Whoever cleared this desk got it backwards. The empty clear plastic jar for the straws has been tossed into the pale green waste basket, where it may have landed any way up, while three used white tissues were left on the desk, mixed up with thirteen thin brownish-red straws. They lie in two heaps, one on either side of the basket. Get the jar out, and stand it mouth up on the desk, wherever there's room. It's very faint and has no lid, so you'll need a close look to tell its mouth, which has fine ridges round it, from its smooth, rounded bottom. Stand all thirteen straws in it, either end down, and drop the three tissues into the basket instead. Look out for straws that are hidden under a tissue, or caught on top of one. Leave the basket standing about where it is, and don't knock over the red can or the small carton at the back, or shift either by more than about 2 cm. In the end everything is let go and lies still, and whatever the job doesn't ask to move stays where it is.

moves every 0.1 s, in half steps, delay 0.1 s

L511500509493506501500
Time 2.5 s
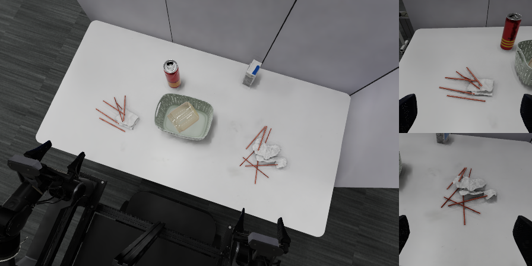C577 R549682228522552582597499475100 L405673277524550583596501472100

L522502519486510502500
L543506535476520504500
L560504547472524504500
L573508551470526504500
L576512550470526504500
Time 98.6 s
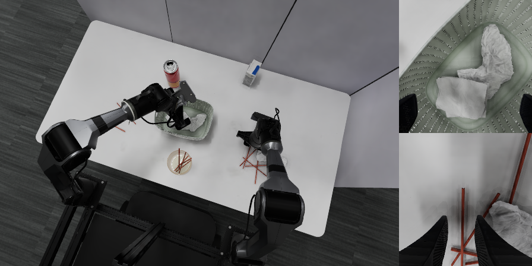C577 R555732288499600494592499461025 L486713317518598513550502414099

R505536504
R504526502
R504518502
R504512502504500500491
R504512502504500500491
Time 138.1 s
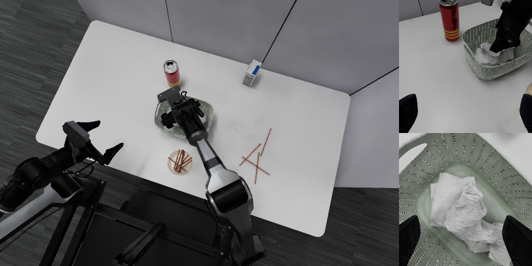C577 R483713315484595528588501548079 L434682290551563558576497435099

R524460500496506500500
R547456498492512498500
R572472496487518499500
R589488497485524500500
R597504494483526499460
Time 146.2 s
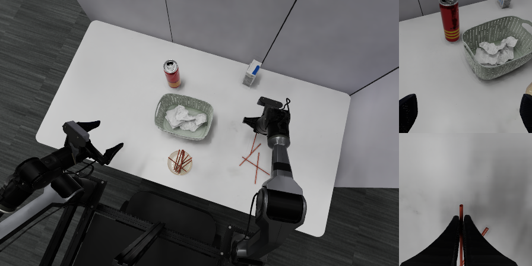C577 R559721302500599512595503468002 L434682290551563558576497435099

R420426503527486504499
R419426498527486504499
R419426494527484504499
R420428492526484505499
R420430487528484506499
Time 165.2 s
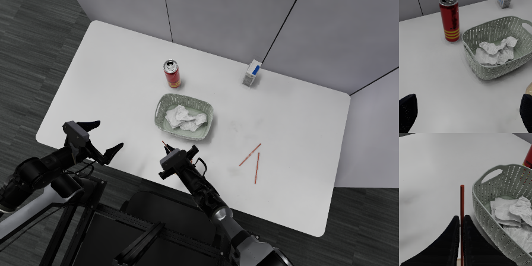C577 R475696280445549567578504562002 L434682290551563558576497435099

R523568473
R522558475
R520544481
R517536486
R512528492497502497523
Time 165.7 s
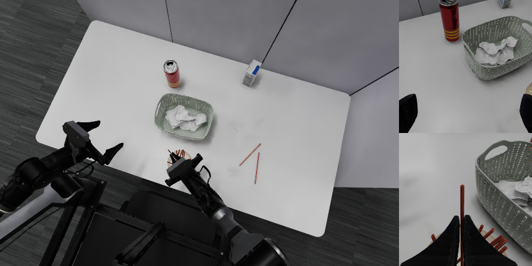C577 R479707275444549567578504562002 L434682290551563558576497435099

R511522496495502496523
R510520498495502496516
R511520496495504496500
R514506493495504496500
R517492488495502496500
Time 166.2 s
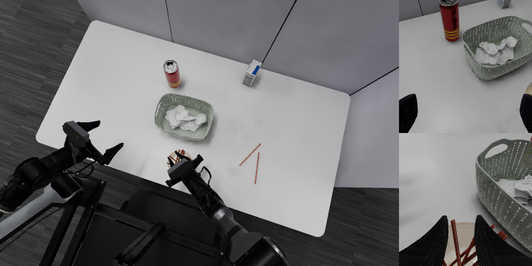C577 R479708274444548567578504562024 L434682290551563558576497435099

R535472485492506494500
R550458481491508491500
R575474491485514484500
R588494501481520480500
R595512509475522478500
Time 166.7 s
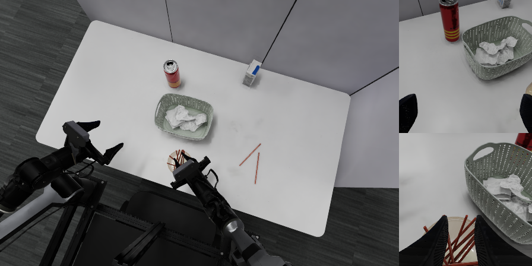C577 R487701273449553568581503558024 L434682290551563558576497435099

R595514513474524479500
R594514510473524481500
R594514506475522482500
R594516502473522483500
R594518502471522482500
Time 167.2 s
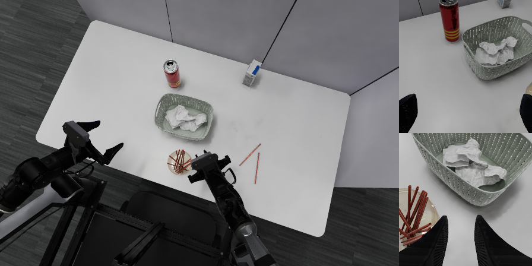C577 R506703275469569565590500543024 L434682290551563558576497435099

R592520501465524484500
R592522501464526488500
R592526501461528489500
R591534498459528490500
R589538497455528492500
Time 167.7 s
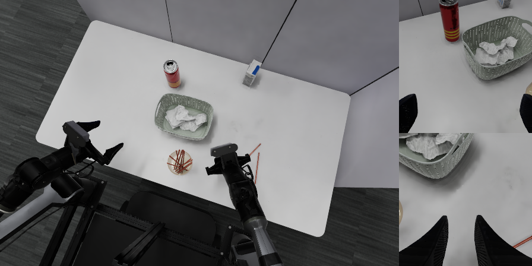C577 R524706277486583553596499526024 L434682290551563558576497435099

R589540497454530494500
R590540495453530496500
R588540495455530497500
R586542491454530499500
R582542489456530500500
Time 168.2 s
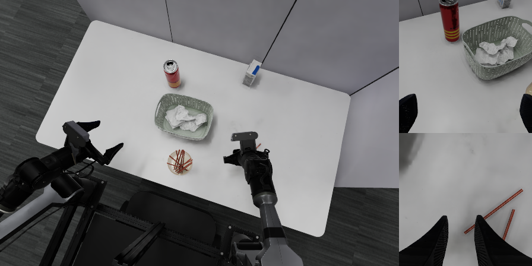C577 R542713279498595530600500506024 L434682290551563558576497435099

R557532487467522500500
R550528483472518503500
R545526483474516503500
R544526485474516503500
R533520486479514503500
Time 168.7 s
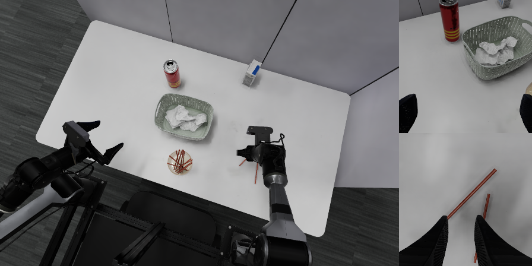C577 R554719278501599513600500491024 L434682290551563558576497435099

R526518486481512502500
R523516484483510503500
R523514484483508503500
R520514485484508501500
R518512484486508502500
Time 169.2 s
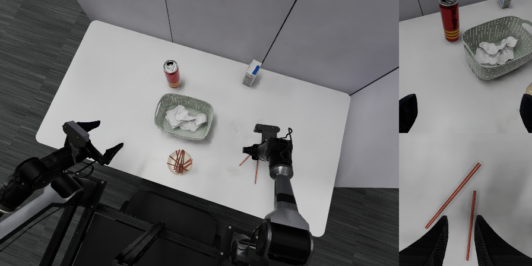C577 R559721278500600505599501485024 L434682290551563558576497435099

R518512484486508502500
R518512484486508502500
R513510486488506503500
R509508486488504501500
R506506487491502500500
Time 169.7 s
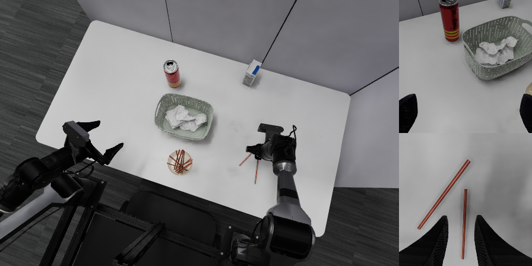C577 R562723277499600500598501481024 L434682290551563558576497435099

R503504488493502501500
R503504488493502501500
R503504488493502501500
R502504490495502502500
R501502494
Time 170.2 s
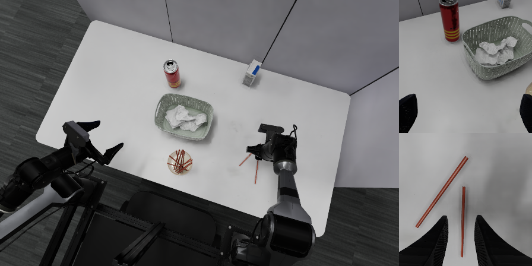C577 R562723276499600498598500480024 L434682290551563558576497435099

hold
hold
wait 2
R500512500
R500524500
R500542500500504500500
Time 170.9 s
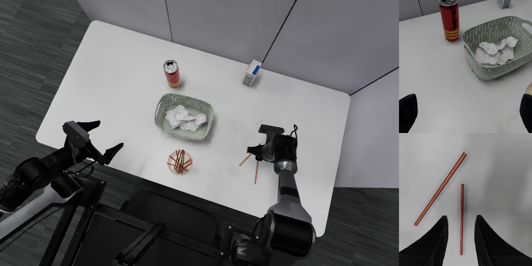C577 R563724275499600496598500480024 L434682290551563558576497435099

R500558500
R500560500
R500556500
R500546500
R500538500
